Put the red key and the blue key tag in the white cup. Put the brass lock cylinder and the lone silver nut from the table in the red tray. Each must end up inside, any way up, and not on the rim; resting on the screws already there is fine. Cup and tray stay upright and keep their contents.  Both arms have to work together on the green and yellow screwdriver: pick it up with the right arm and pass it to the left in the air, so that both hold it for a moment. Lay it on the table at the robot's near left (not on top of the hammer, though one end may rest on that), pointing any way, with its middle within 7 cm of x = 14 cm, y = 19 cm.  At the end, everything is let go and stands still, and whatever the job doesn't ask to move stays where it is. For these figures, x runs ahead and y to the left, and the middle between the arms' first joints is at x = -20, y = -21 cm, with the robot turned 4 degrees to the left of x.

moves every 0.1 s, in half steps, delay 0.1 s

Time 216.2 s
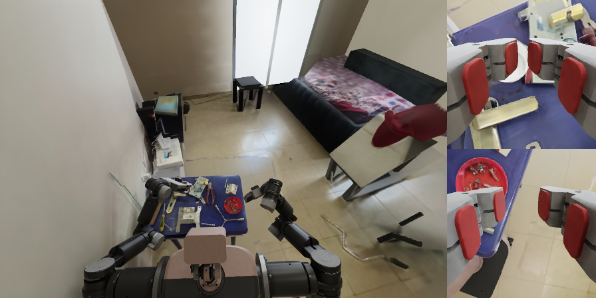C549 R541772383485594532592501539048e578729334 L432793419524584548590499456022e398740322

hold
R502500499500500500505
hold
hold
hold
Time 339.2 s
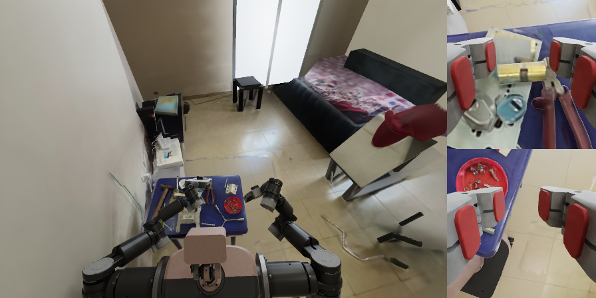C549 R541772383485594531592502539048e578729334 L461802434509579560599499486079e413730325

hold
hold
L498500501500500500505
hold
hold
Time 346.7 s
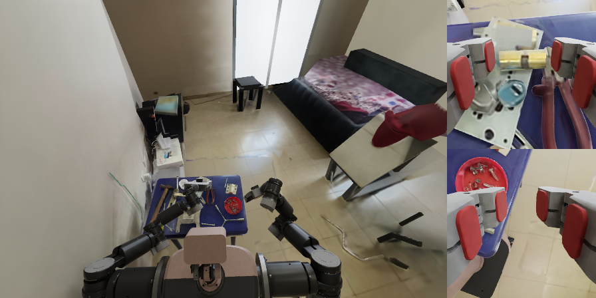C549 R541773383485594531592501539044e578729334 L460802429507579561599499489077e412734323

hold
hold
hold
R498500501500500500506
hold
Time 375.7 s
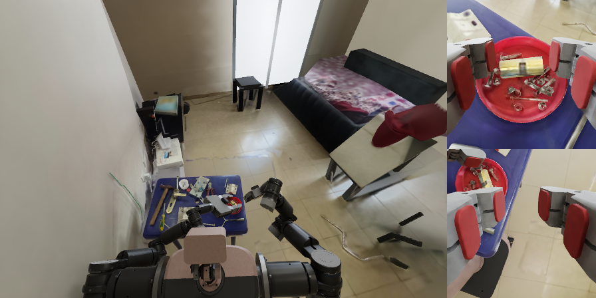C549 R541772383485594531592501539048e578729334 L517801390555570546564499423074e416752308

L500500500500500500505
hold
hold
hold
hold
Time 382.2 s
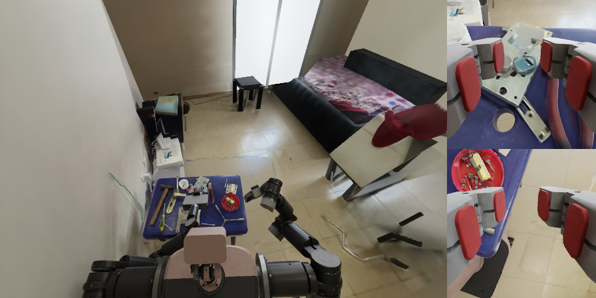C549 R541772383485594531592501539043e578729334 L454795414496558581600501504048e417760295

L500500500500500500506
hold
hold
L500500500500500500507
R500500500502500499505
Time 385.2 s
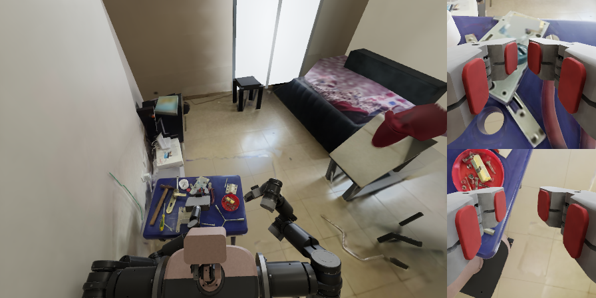C549 R541772383485594532592501539042e578729334 L457802415497558582600499504017e416760294

R500500500500500500506 L499500498500500500505
hold
hold
hold
hold
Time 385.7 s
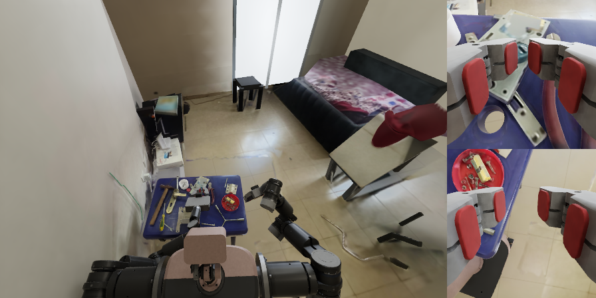C549 R541772383485594532592501539048e578729334 L457802415497558581600499504022e416760294

hold
hold
hold
hold
hold
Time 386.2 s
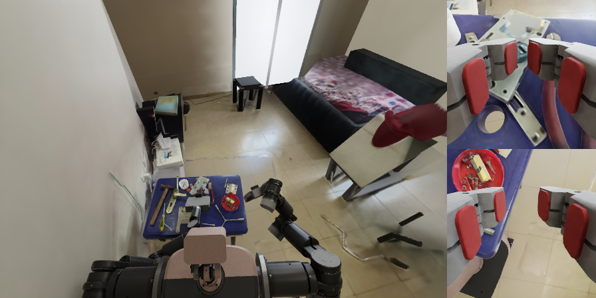C549 R541772383485594532592501539043e578729334 L457802415497558581600500504017e416760294

R500500500500500500505
hold
hold
hold
hold
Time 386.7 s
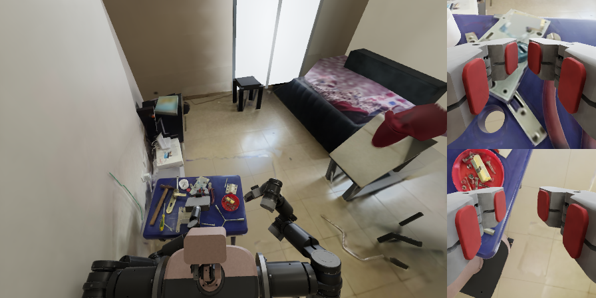C549 R541772383485594532592501539048e578729334 L457802415497558581600500504023e416760294

hold
hold
hold
hold
hold
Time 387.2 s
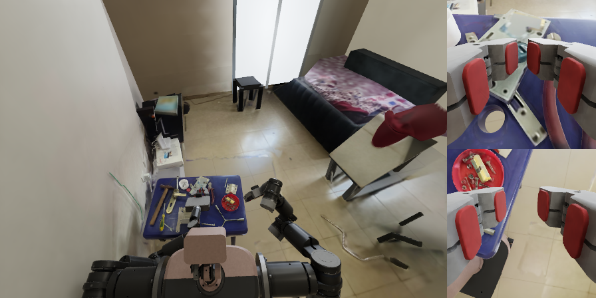C549 R541772383485594532592501539043e578729334 L457802415497558581600500504017e416760294

R500500500500500500505 L500500500500500500505
hold
hold
R500500500500500500505 L501500502500500500505
hold
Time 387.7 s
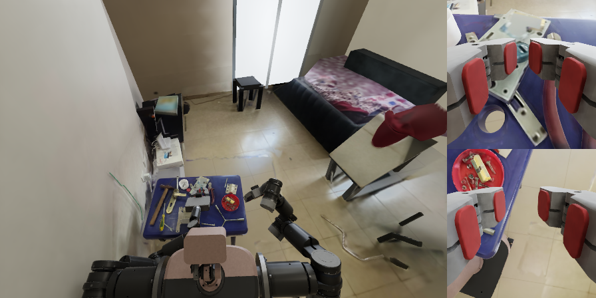C549 R541772383485594532592501539048e578729334 L457802415497558581600500504022e416760294

hold
hold
hold
hold
hold
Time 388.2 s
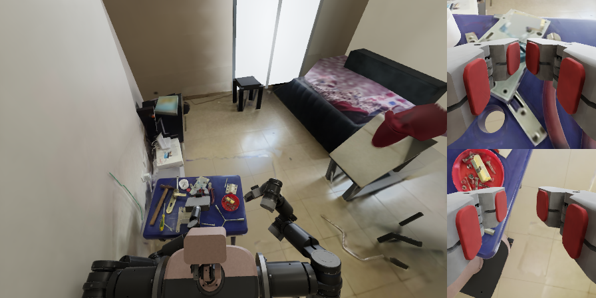C549 R541772383485594532592501539045e578729334 L457802415497558581600500504020e416760294

hold
hold
hold
R500500500500500500505 L500500500500500500505
hold
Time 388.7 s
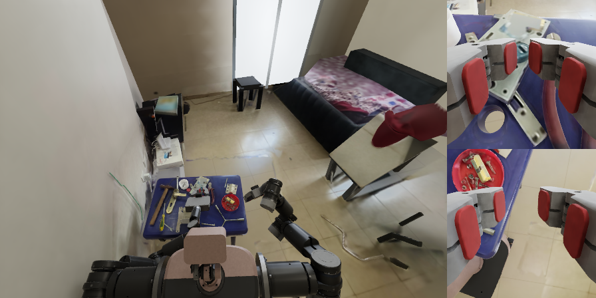C549 R541772383485594532592501539048e578729334 L457802415497558581600500504022e416760294

hold
hold
hold
hold
hold
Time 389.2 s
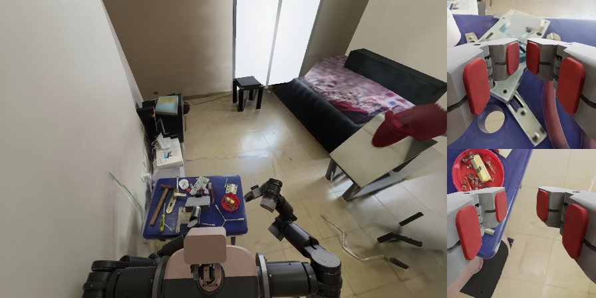C549 R541772383485594532592501539043e578729334 L457802415497558581600500504018e416760294

R500500500500500500505
hold
hold
R500500500500500500505
hold
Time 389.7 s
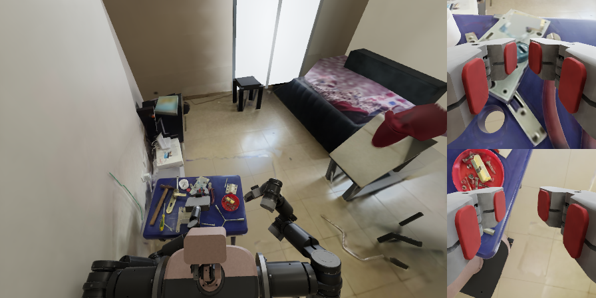C549 R541772383485594532592501539048e578729334 L457802415497558581600500504022e416760294

hold
hold
hold
hold
L500502500
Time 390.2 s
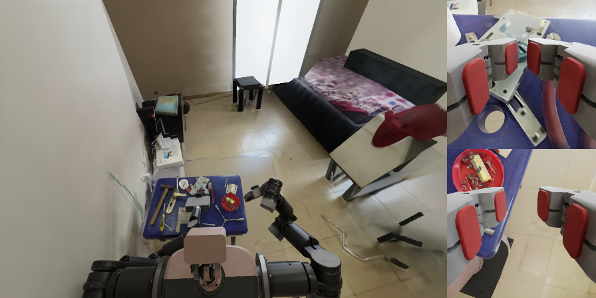C549 R541772383485594532592501539044e578729334 L457802415497558581600500504019e416760294

R500500500500500500506 L500502500500500500505
L499502498
L500502500
L500502500
L500504500
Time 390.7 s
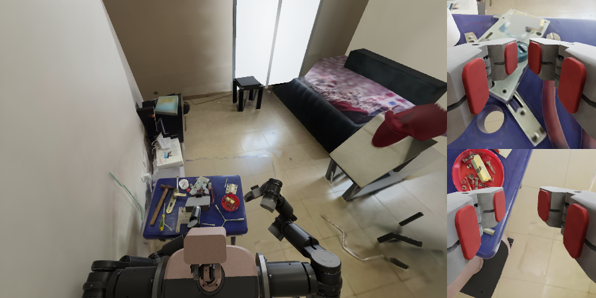C549 R541772383485594532592501539049e578729334 L457802415497558581600499503022e416760294

hold
L500502500
L498504501
hold
L500500500
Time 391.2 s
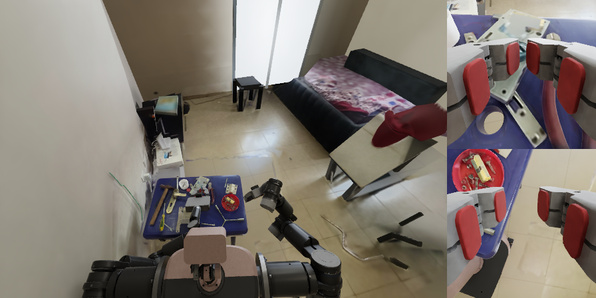C549 R541772383485594532592501539045e578729334 L457802415498558582600499503020e416760294

R500500500500500500505
hold
hold
hold
hold
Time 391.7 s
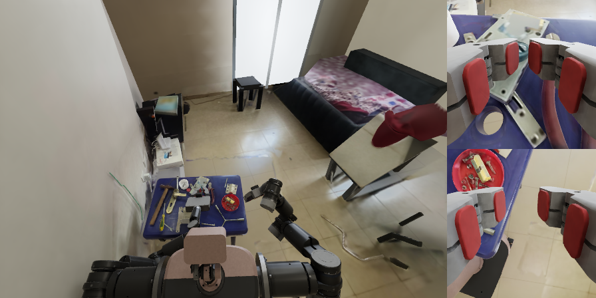C549 R541772383485594532592501539048e578729334 L457802415498558582600499503020e416760294

hold
hold
hold
hold
hold
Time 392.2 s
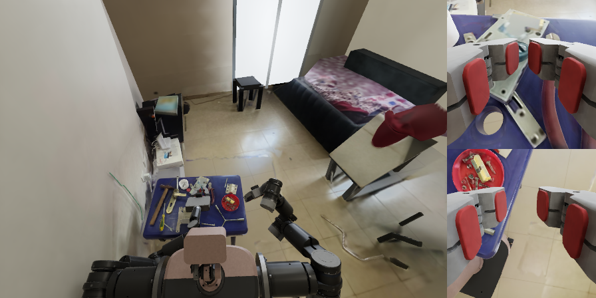C549 R541772383485594532592501539044e578729334 L457802415498558582600499503021e416760294

R500500500500500500505
hold
hold
R500500500500500500505
hold
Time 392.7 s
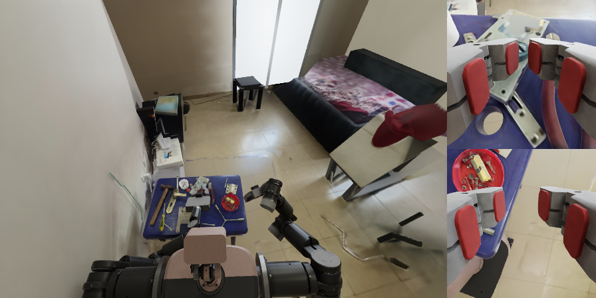C549 R541772383485594532592501539048e578729334 L457802415498558582600499503021e416760294

hold
hold
hold
hold
hold
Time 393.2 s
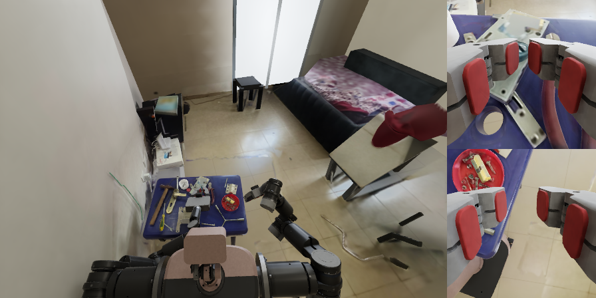C549 R541772383485594532592501539044e578729334 L457802415498558582600499503021e416760294

R500500500500500500505
hold
hold
hold
hold
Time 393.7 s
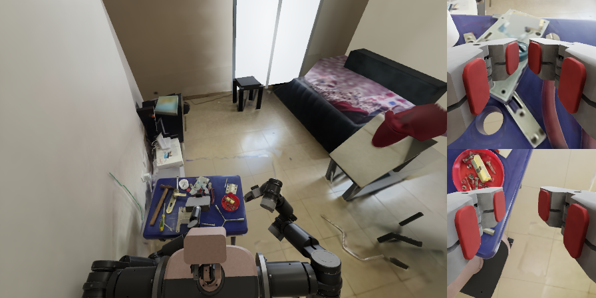C549 R541772383485594532592501539048e578729334 L457802415498558582600499503021e416760294

hold
hold
hold
hold
hold
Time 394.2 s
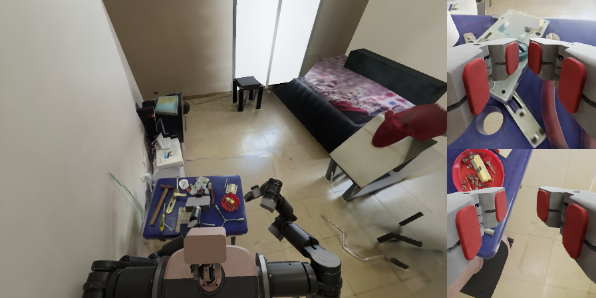C549 R541772383485594532592501539045e578729334 L457802415498558582600499503021e416760294

hold
hold
hold
R500500500500500500505
hold
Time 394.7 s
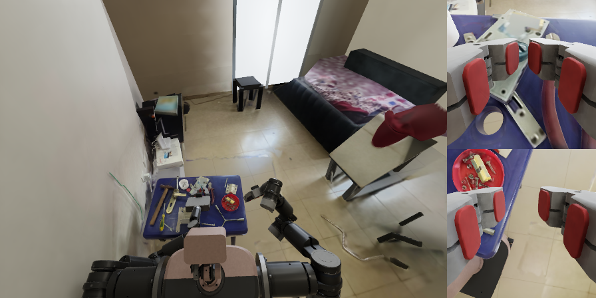C549 R541772383485594532592501539047e578729334 L457802415498558582600499503021e416760294

hold
hold
hold
hold
L500498500
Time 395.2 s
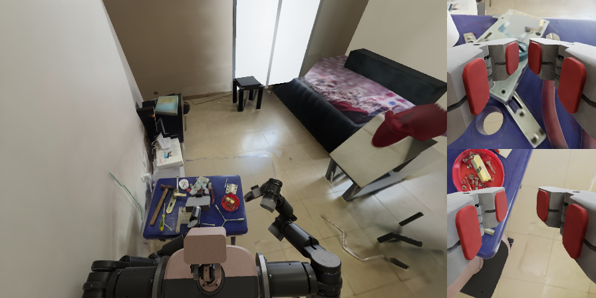C549 R541772383485594532592501539044e578729334 L457802415498558582600499503021e416760294

R500500500500500500505 L500496500
L500496500
L500496500
R500500500500500500505
hold
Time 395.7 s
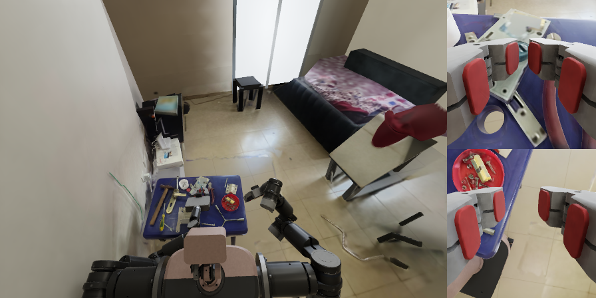C549 R541772383485594532592501539048e578729334 L457802415497558582600499504021e416760294

hold
hold
hold
hold
hold
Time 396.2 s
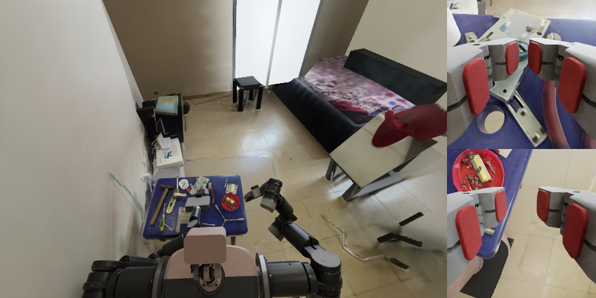C549 R541772383485594532592501539044e578729334 L457802415497558582600499504021e416760294

R500500500500500500505
hold
hold
R500500500500500500505
hold
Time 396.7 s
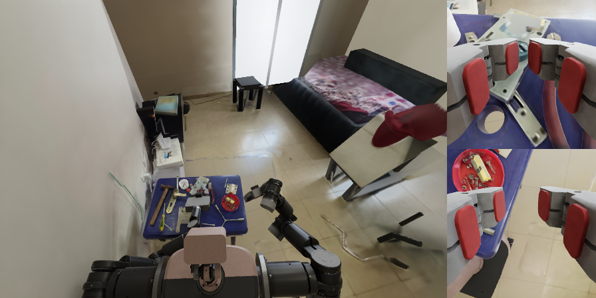C549 R541772383485594532592501539048e578729334 L457802415497558582600499504021e416760294

hold
hold
hold
hold
hold
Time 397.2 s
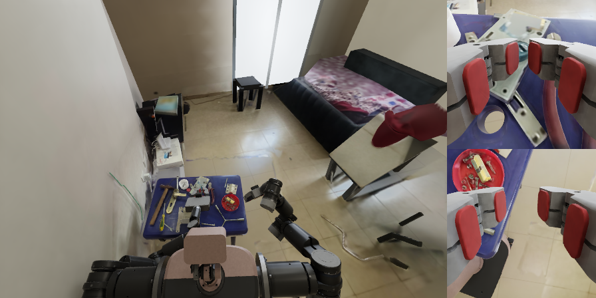C549 R541772383485594532592501539043e578729334 L457802415497558582600499504021e416760294

R500500500500500500505
hold
hold
L501500502
L499500504
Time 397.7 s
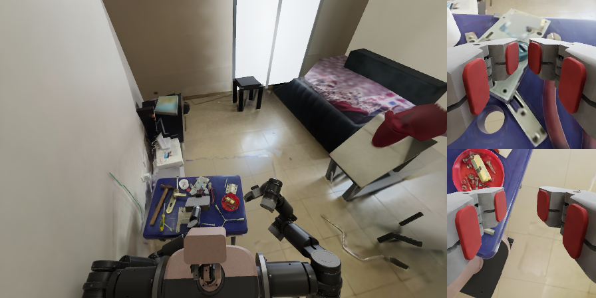C549 R541772383485594532592501539048e578729334 L457802415497558582600499504021e416760294

L499500504
L499500504
R500500500500500500505 L499500504
L498500507
L498500507
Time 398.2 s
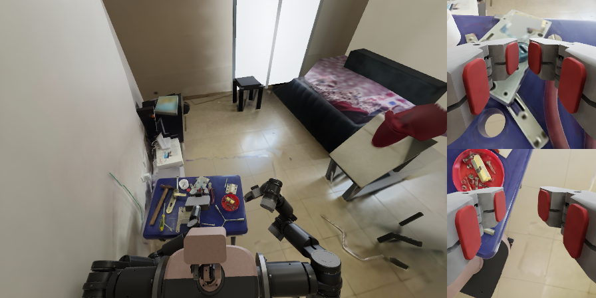C549 R541772383485594532592501539043e578729334 L457802416497558582600499504021e416760295

L499500504
L499500504
L500500500
L500500500
R500500500500500500505
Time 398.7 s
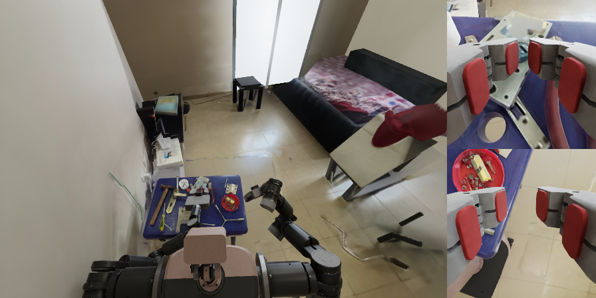C549 R541772383485594532592501539048e578729334 L456802417497558582600500504021e416760296

hold
hold
R500500500500500500505
hold
hold
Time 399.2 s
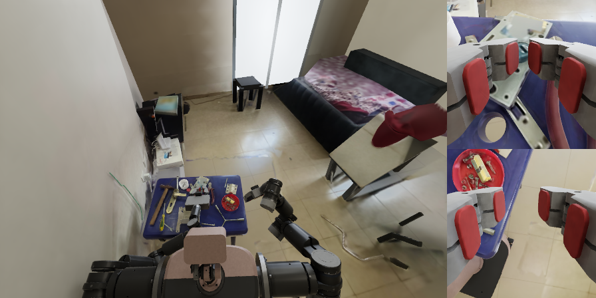C549 R541772383485594532592501539044e578729334 L456802417497558582600500504021e416760296

hold
hold
hold
hold
R500500500500500500505
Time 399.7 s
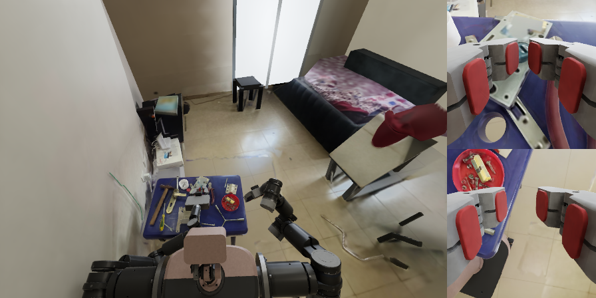C549 R541772383485594532592501539049e578729334 L456802417497558582600500504021e416760296

hold
hold
hold
hold
hold
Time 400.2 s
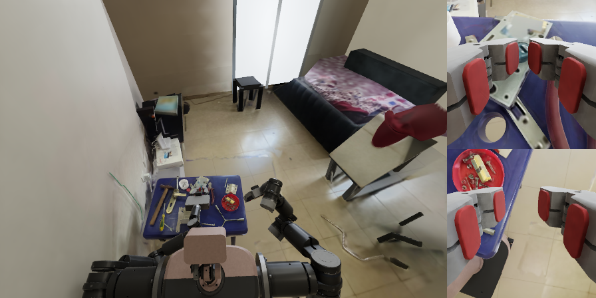C549 R541772383485594532592501539044e578729334 L456802417497558582600500504021e416760296

hold
hold
hold
hold
R500500500500500500505
